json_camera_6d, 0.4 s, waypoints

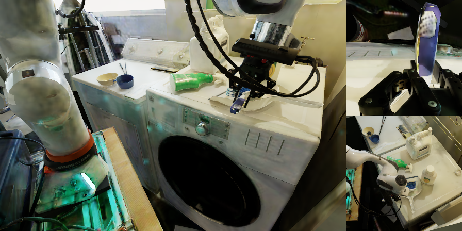R 214 -45 530, -18 85 49, -83 -40 39, 31. Camera 441, -7 -82 -57
{"arm": {"position": [0.214, -0.045, 0.530], "rotation": [-0.525, 0.341, -0.780, -0.832, -0.398, 0.386], "gripper": 0.031}}

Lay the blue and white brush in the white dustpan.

{"arm": {"position": [0.213, -0.045, 0.530], "rotation": [-0.526, 0.342, -0.779, -0.832, -0.398, 0.387], "gripper": 0.055}}
